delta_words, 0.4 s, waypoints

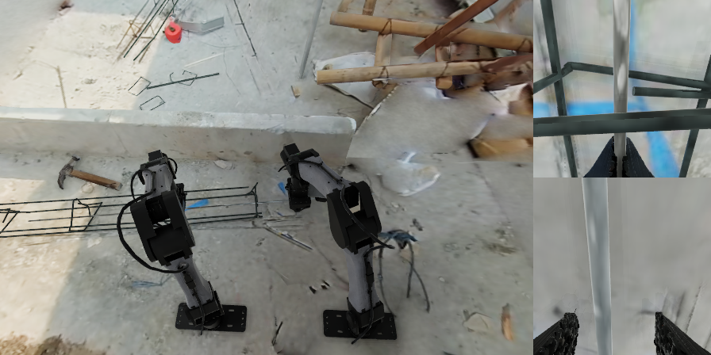R 94 945 498, -1 100 -1, 8 -1 -100, 49. L -300 924 464, 0 100 2, -9 -2 100, 4. Camera 968, -1 84 54, 100 1 0

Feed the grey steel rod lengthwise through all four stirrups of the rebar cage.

R left 1 up 1 away 3 tipaway 1 open 1 L left 4 down 9 away 2 tipnear 1 tipleft 1 close 4
